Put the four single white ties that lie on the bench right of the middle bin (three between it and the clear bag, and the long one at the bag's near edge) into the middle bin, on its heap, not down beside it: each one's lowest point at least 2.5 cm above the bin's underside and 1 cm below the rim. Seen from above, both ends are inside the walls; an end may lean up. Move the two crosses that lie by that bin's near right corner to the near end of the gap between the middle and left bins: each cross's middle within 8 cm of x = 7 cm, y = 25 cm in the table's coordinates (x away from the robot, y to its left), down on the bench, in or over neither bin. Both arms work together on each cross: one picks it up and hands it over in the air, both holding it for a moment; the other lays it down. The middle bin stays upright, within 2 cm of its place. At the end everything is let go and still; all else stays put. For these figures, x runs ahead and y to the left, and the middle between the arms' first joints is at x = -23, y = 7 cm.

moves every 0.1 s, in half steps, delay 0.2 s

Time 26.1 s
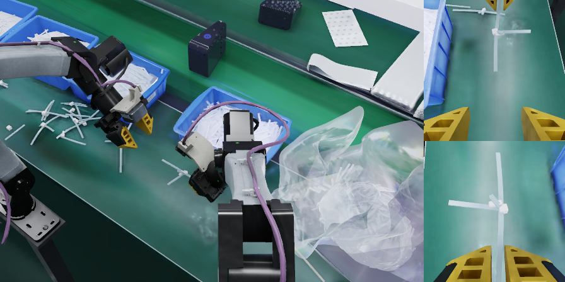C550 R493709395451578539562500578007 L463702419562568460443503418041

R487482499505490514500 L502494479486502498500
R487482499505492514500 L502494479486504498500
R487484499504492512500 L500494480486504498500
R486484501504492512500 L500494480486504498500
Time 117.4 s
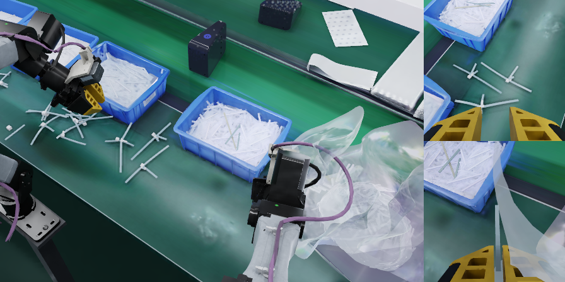C550 R532705393507566575599503488003 L439690435574567492490500401020

R471420672534510495500
R470422670533510498500
R466428668532510499500
R468456640522508499500
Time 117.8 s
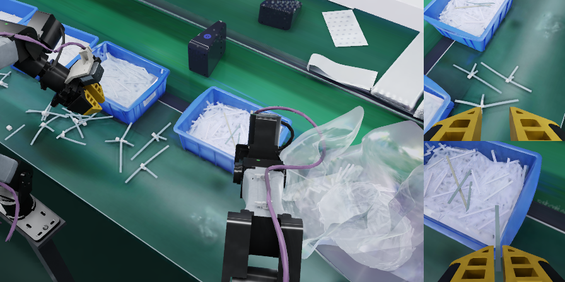C550 R525704415509566574599502487003 L439690435574567492490500401020

R471488610510508500500
R485518558498508501500
R497534527493508500500
R505532506494506499500
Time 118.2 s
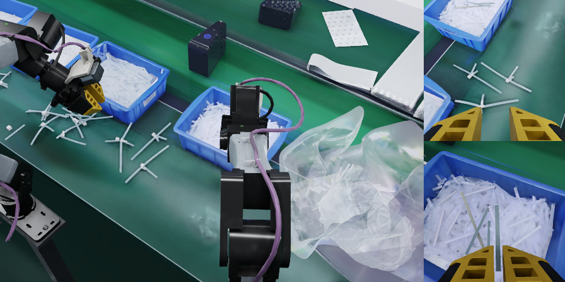C550 R520708431509568572599501486003 L439690435574567492490500401020

R504526509496504498500
R503504518506504498500
R502490523512504499500
R503480528514504499500
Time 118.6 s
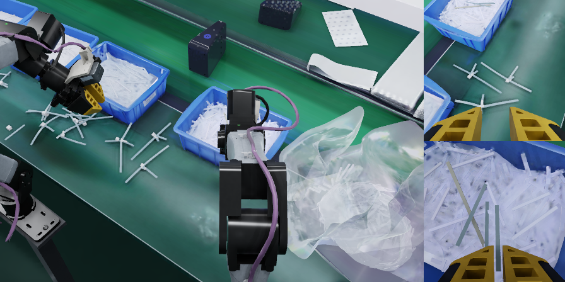C550 R520717428510577564599500485003 L439690435574567492490500401020

R503480528514504499500
R503480528514504499500
R503480528514504499500
R503480528514504499500
R503480528513504498500
R502480526513502498500
R501480522513500498500
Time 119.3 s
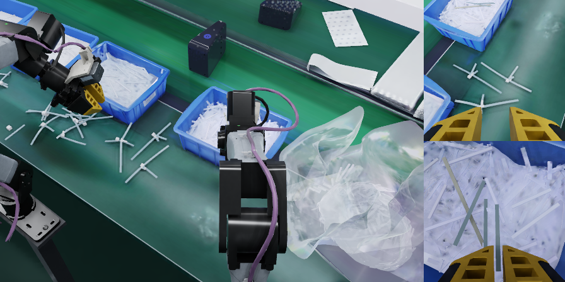C550 R520717428511576564599500484003 L439690435574567492490500401020

R499478518512500499500
R499478518512500499500
R497478520512500499500
R497480520512498499500
R497480520512498499500
R497478520513498501500
R497478520513498501500
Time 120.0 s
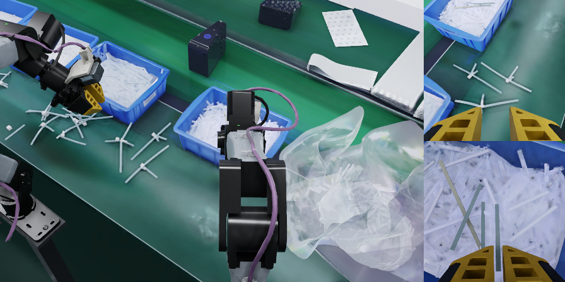C550 R521717429512576564598499483003 L439690435574567492490500401020

R497478520513498501500
R497480520513498501500
R497480520512498499519
R497480517512498499519
R496484515510498500511
R496484515510498500500
R497484512509498499500
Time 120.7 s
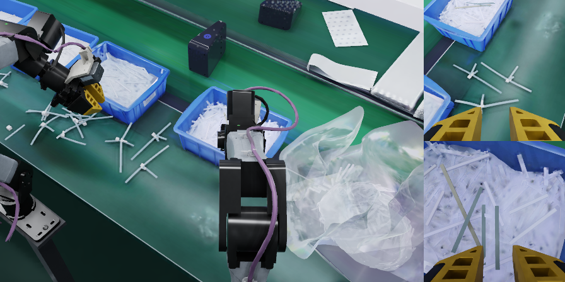C550 R521716429512575565598500483021 L439690435574567492490500401020

R497486512507498500500
R497456510513498501500
R496428508517498500500
R496390488520504500500
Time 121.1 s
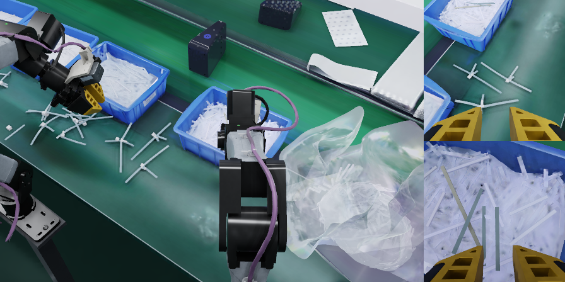C550 R521716429512575565598500483021 L439690435574567492490500401020

R494350468523510501500
R490342428514524502500
R489360397504534505500
R495434408488532504500
R503498429478526501500
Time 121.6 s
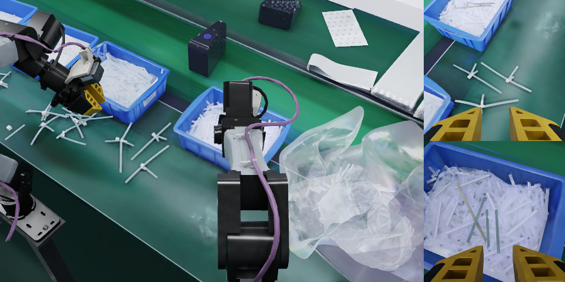C550 R518697421517571568596502474021 L439690435574567492490500401020

R511520457482518499500
R510510473490512500500
R505500486496506498500
R502498493
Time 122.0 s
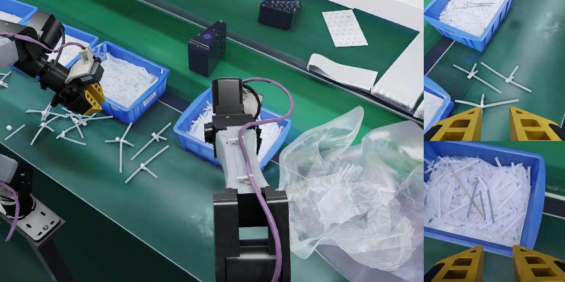C550 R518698415522577560594500465021 L439690435574567492490500401020

R502496493
R501496494
R501494494
R499496496
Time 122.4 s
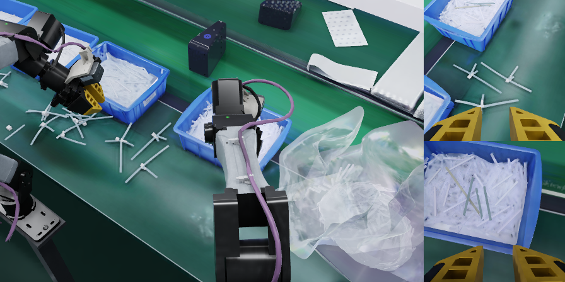C550 R519699414523577559593499465021 L439690435574567492490500401020

R499496496
R499494496
R499496496
R500494497
R500494497
R500494497
R500494497
R500494497
R500494497
R500494497
R499494498
R499494498
R499494498
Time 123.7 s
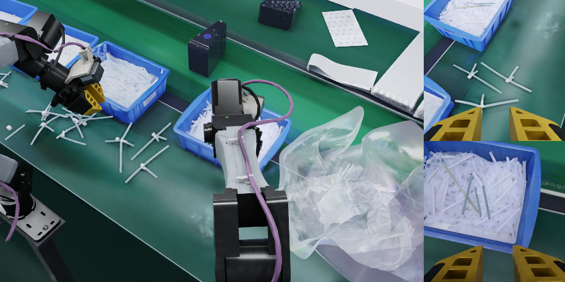C550 R519699414524577559593499464021 L439690435574567492490500401020

R500494500
R502494499
R502494499
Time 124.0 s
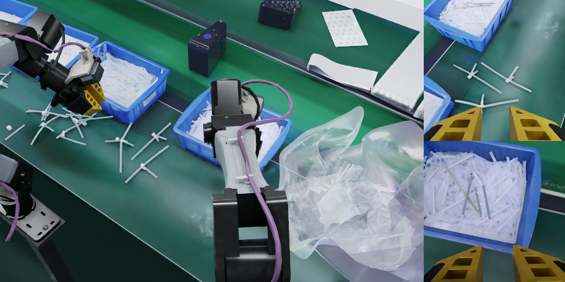C550 R519699414524577559593499464021 L439690435574567492490500401020

done
